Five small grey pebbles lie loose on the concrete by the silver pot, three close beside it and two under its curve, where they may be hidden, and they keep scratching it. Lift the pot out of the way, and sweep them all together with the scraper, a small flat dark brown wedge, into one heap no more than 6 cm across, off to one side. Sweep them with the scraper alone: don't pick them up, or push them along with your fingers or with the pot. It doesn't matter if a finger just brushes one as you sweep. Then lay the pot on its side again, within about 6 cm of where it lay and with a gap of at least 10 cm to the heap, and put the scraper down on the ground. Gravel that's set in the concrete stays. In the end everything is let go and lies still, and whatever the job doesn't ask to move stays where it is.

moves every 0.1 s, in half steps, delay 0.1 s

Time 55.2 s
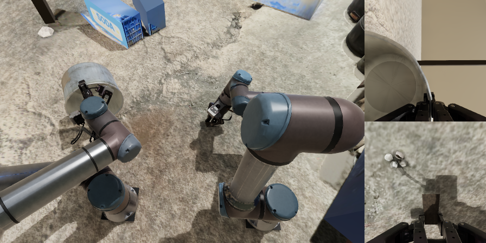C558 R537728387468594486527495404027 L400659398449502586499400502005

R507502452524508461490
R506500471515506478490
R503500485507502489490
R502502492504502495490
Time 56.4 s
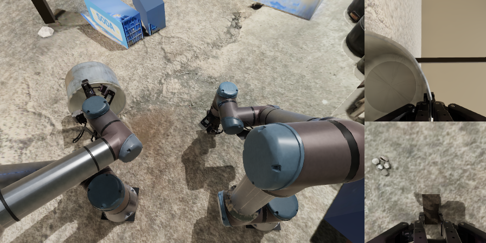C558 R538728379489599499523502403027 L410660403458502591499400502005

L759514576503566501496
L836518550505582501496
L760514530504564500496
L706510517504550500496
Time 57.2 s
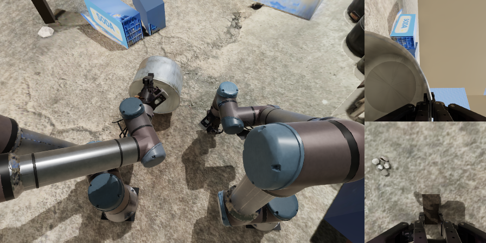C558 R538728380488599499523501403026 L478664414515499599500400499005

L585502488503520501496
L544500493502510499496
L521498497
L511498498
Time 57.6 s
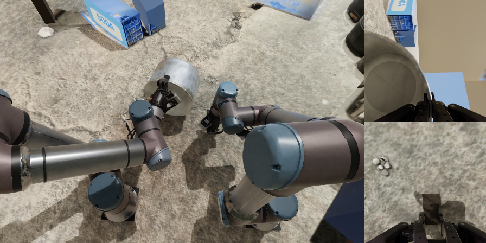C558 R538728380488599499523501403027 L488665412523498597500400498005

L504498500
hold
hold
hold
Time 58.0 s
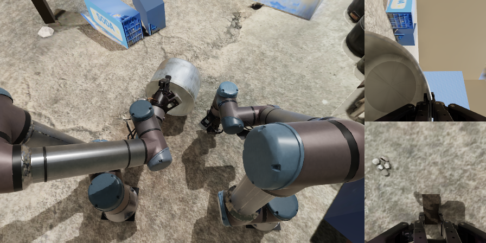C558 R538728380488599499523501403026 L489665412524498597500400498005

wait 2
R500504500 L498504501
R500508500 L498508501
R500512500 L500512500
R499514498 L500516500
R499514498 L499518498
R499514498 L499516498
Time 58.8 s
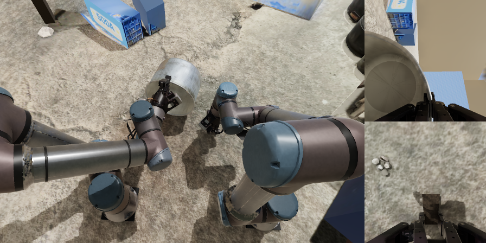C558 R538729380488599499523502403026 L489666412524498597499400498005

R499512498 L499514498
R501512497 L500514500
R501510497 L500512500
R501510497 L500512500
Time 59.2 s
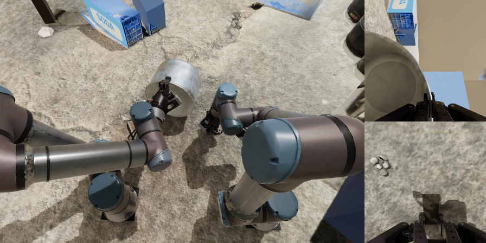C558 R538731380488599499523502403026 L489667412524498597499400498005

R501510497 L500512500
R501510497 L500512500
R501510497 L500512500
R501508497 L499512498
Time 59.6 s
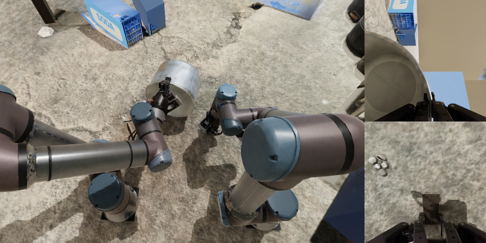C558 R538732380488599499523502403026 L489668412524498597499400498005

R502508499 L499512498
R500508500 L499510498
R500508500 L500510500
R499508498 L500510500
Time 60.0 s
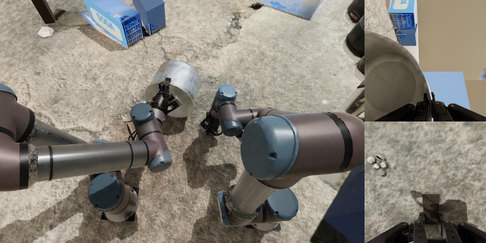C558 R538732380488599499523502403026 L489669412524498597499400498005

R501508497 L500510500
R501506497499500498518 L500508500500500500540
R501504497499500498518 L500506500500500500540
R501502497499500498518 L502504499501500502540
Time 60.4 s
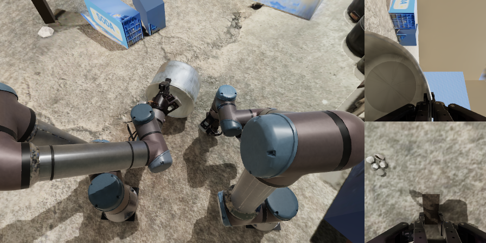C558 R538733380489599499523502403026 L489670412524498597499400498005

R499502498500500500518 L499504498499500503540
R500500500500500500518 L499504498499500503528
L499506498499500503513
L499504498
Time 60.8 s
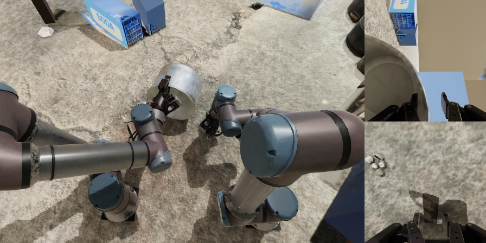C558 R538733380489599499523501403044 L489670412524498597500400498044

hold
hold
hold
hold
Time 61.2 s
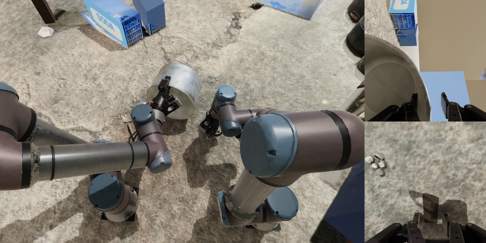C558 R538733380489599499523501403044 L489670412524498597500400498044

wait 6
R500488500500500500522 L497498490500502500522
R500478500500500500522 L494496478500500500522
R500468500500500500522 L492496470500500500522
R500462500500500500522 L489498465500500500522
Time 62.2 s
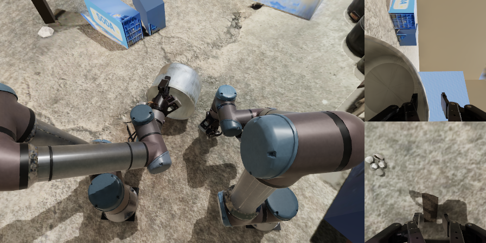C558 R538732379489599499523501403052 L488670410524498597500400498057

R500462500500500500514 L487498466500500500509
R500464500 L488500468
R501468502 L488500472
R499472503500500500522 L489500474498500501522
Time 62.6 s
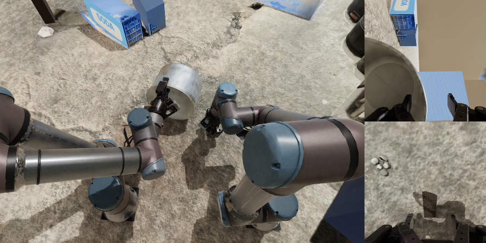C558 R538728379489599498523501403066 L487669407524498597499400498066

R499474503500500500522 L491500477498500501522
R499476503500500500522 L491500477498500501522
R498476501500500500522 L492500479500500500522
R500478500500500500514 L493500481500500500509
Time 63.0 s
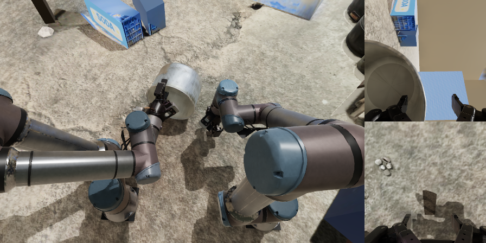C558 R538725380489599498523501403081 L486669404524498597499400498083

R500480500 L494500482
R500482500 L495500484
R500482500 L495502487
R498484501 L495502487
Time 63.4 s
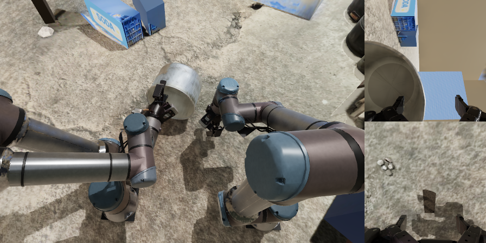C558 R538723379489599498523501403087 L485669402524498597499400498088

R499486503 L496502489
R499488503 L496502489
R498488501 L497500490
R500488500 L497500490
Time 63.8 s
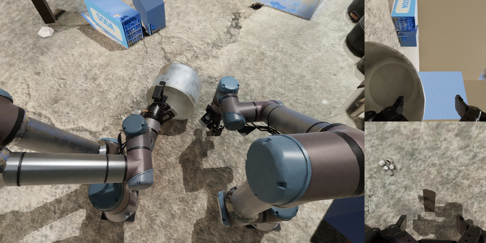C558 R538722380489599498523501403087 L485669400524498597499400498088

R500488500 L497500490
R500490500 L495502491
R498490501 L496502493
R499490503 L496502493
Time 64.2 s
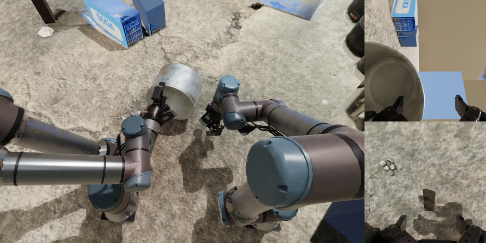C558 R538721379489599498523501403087 L485668399524498597499400498088

R499490503 L498502492
R498490501 L498500492
R500490500 L498500492
R500490500 L496500493
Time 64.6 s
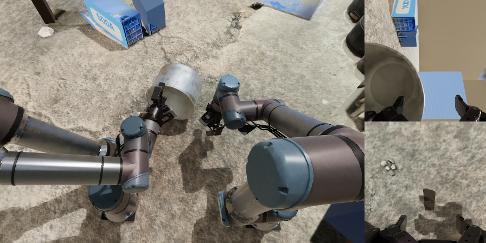C558 R538720380489599498523501403087 L484668399524498597499400498088

R500492500 L497502495
R498494501 L498502497
R498496501
hold
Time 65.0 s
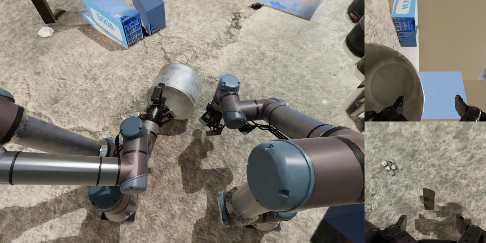C558 R538719379489599498523501403087 L484668398524498597499400498088

hold
hold
hold
hold
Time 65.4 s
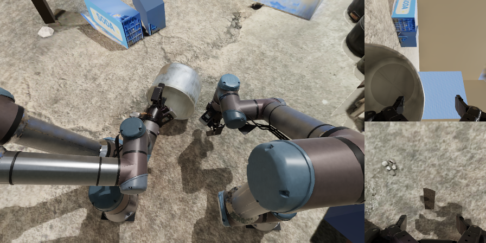C558 R538719380489599498523501403087 L484668398524498597499400498088

hold
hold
hold
hold
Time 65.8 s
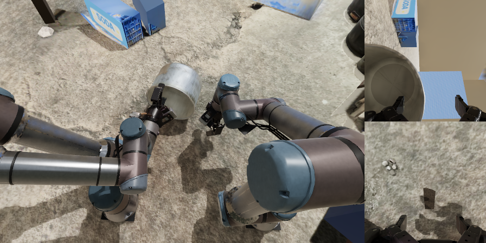C558 R538718380489599498523501403087 L484668398524498597499400498088

hold
hold
hold
hold
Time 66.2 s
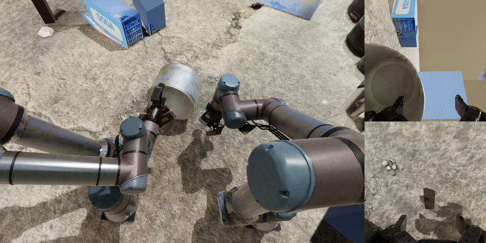C558 R538718380489599498523501403087 L484668398524498597499400498088

done
